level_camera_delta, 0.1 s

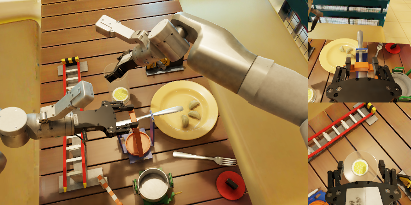R -116 638 484, -60 75 28, 43 0 91, 68. L -61 588 296, 92 28 26, 28 -1 -96, 42. Camera 809, 0 87 50, 100 0 0

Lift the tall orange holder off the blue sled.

R500500500500500500501 L503507501500500500499
